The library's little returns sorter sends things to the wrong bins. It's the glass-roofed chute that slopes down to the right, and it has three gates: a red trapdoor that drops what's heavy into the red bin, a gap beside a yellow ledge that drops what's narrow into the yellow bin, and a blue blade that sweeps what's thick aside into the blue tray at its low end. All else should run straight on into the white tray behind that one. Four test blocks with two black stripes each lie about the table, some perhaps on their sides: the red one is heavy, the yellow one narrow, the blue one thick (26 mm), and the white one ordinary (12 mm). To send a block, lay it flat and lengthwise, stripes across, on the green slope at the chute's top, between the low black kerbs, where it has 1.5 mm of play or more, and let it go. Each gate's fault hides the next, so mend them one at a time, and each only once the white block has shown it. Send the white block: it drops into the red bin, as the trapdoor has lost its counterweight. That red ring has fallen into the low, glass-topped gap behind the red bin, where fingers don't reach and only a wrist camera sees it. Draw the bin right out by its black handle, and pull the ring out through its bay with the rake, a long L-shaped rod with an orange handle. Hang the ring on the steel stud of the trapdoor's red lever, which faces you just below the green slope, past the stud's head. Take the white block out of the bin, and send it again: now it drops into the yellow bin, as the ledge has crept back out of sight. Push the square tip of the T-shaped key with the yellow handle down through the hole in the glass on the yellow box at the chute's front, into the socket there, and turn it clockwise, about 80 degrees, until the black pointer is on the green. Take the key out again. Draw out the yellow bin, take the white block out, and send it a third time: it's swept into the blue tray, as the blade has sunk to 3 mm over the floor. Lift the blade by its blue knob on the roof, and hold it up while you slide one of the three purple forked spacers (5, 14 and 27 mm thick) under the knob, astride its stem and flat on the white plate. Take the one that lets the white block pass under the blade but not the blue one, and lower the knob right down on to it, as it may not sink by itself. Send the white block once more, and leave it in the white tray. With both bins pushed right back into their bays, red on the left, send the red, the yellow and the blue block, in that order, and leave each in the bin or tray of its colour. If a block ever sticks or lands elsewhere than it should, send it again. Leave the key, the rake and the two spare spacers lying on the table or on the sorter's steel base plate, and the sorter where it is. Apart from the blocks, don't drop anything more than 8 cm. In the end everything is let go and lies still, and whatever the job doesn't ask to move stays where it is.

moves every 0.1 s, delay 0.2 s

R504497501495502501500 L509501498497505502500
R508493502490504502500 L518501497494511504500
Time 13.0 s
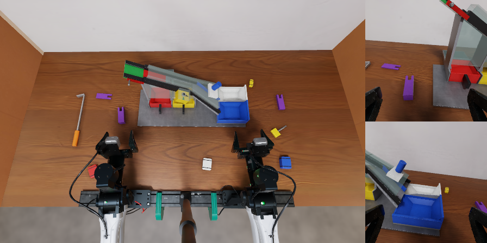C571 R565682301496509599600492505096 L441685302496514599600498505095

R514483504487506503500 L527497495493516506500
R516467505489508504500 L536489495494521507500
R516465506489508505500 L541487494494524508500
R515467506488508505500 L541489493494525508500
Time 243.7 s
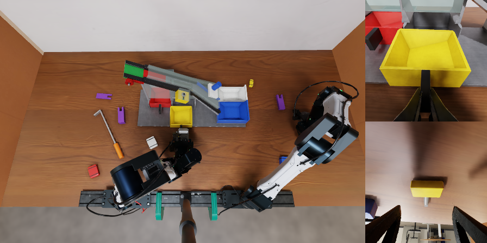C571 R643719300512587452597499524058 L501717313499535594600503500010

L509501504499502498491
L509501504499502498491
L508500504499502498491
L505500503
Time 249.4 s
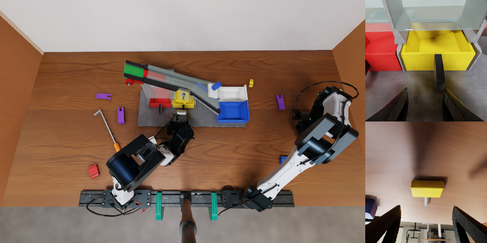C571 R643719300512587452597499524058 L498716330504541591600505494042

L486494480492527503512
L490493478492529503517
L491493477493531503512
L493491476493532502518
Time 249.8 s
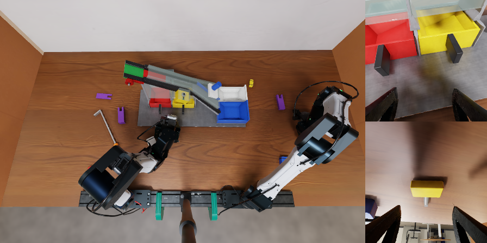C571 R643719300512587452597499524058 L488716323517551584597509475064

L493491476493532502513
L494489476494533501514
L494488476496533500509
L494487476497534500507
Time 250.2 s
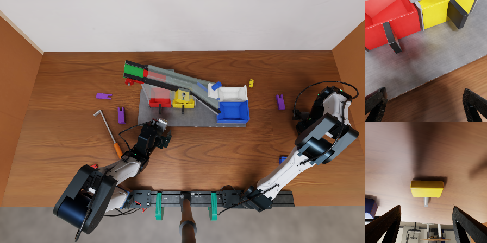C571 R643719300512587452597499524058 L479717316529563572589510456084

L495485478498534499500
L504479491504528497500
L506473500508526496500
L502475500507523497500
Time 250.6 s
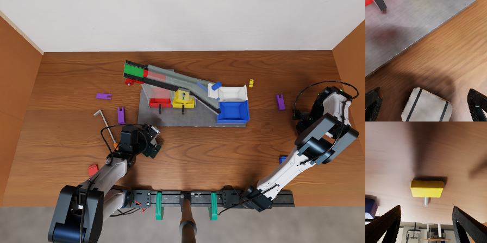C571 R643719300512587452597499524058 L469721305542577549574502433095

L498477499506520497500
L501477504508517497500
L502479505508515497500
L501481505507513497500
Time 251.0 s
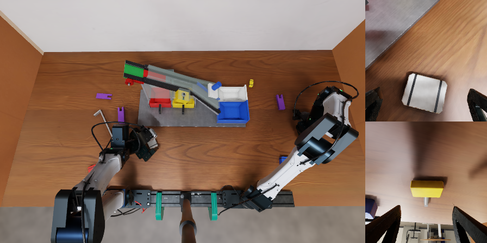C571 R643719300512587452597499524058 L467720300549579537562499421095

L500483505506512497500
L500484506506511497500
L500484506505510497500
L499485506505510497500
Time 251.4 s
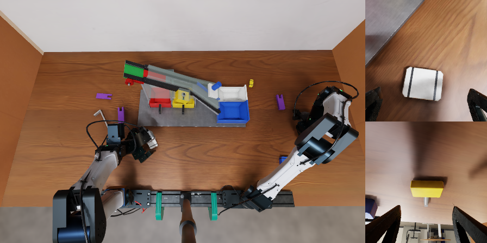C571 R643719300512587452597499524058 L465719298552579531553499415095

L501485508506508497500
L503485510507506496500
L505485510506504496500
L505485510505502495500
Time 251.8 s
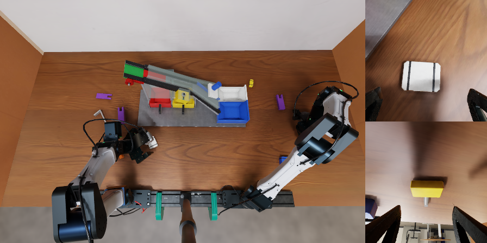C571 R643719300512587452597499524058 L463719297553581527548498412095

L505485510505501495500
L505485510505501495500
L504488508504501496500
L502491505503501497500
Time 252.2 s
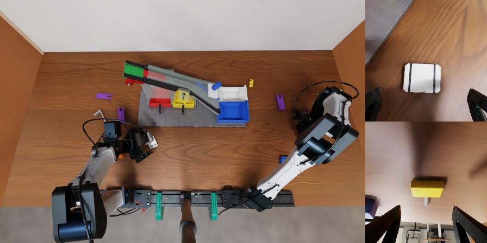C571 R643719300512587452597499524058 L464718297554580527546499411095

L501494503
L500497502
L500498501
hold
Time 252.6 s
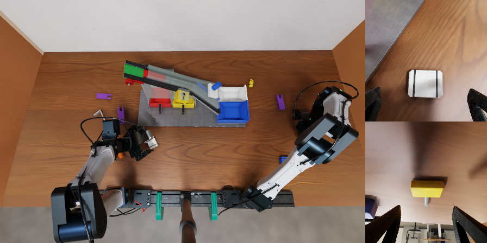C571 R643719300512587452597499524058 L465715299557577529545500411095

hold
hold
hold
L502509501
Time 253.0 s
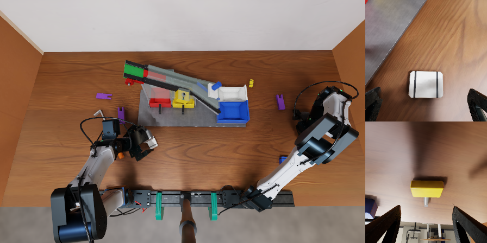C571 R643719300512587452597499524058 L465715300558576529545501410095

L504516501
L505518498
L506525489494500500500
L507525489494501501500
L507525488493501501500
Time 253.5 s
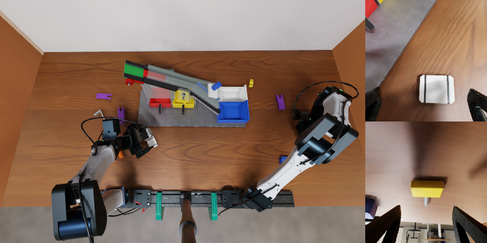C571 R643719300512587452597499524058 L464715303557575534545506411095

L506523488493500501500
L505521488494499501500
L504520488494499501500
L504521488493499501500
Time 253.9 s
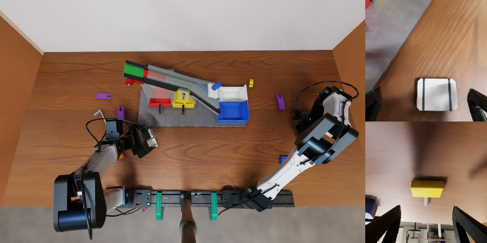C571 R643719300512587452597499524058 L466719304558575533544506410095

L504522488493500501500
L504521487494500502500
L503518487494500502500
L502515487494499502500
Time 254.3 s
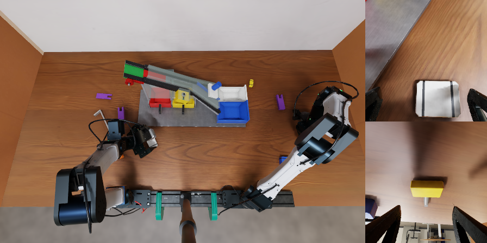C571 R643719300512587452597499524058 L467721304558574533544505410095

L501514488494499502500
L501513488494499502500
L502513488495500502500
L501511490496500501500
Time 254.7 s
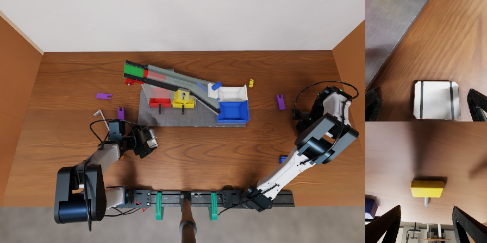C571 R643719300512587452597499524058 L467723304558575532544504410095

L500507494
L500503498
hold
hold
